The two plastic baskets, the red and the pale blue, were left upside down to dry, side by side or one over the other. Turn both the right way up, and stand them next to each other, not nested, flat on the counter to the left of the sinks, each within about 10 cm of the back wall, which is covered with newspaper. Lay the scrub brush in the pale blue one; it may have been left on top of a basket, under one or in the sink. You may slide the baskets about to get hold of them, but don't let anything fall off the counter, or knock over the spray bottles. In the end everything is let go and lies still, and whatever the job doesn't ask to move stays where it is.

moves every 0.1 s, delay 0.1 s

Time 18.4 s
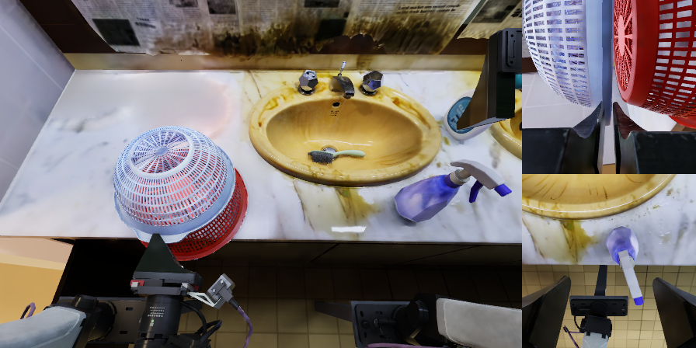C563 R587568306500589546600501497087 L455609274503511599500599489008

R491518522500512503460 L493483510497496488493
R489522527500515503466 L491480512497496486493
R490527533501519503490 L491480512497496486493
R492528536502522502494 L492483512498497487493
R494526533502521502500 L494486511499497489493
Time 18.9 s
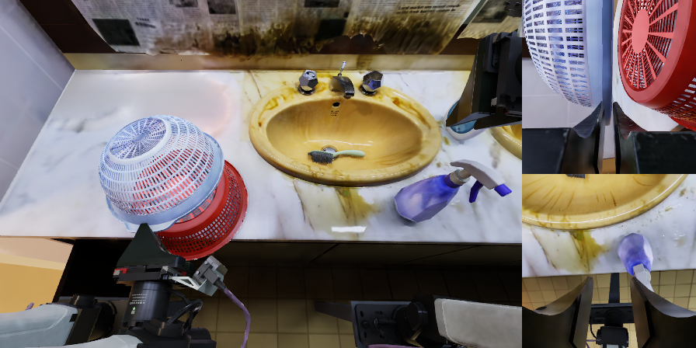C563 R582574312501589545599506486039 L451602278498516599519597485008

R493527535503522502500 L494486511500496488493
R493529536503524502500 L495487512500496488493
R494528532503522501500 L497488511501496488493
R494531532503523501500 L497487511501496485493
R495533531503524502500 L497487512502495485493
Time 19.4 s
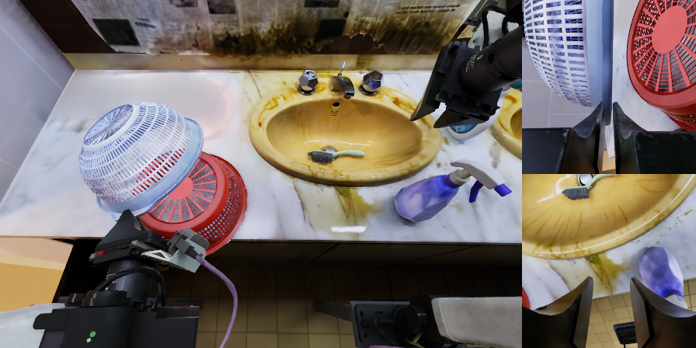C563 R577585323508589545593510464039 L445596282493520598538591484008

R495530528503522501500 L498489511502495486493
R495534527503522501500 L498489511501494485493
R495537527504523501500 L498490512501494484493
R496534523504521501500 L499492511501494484493
R496537523504522501500 L500492512500495481493
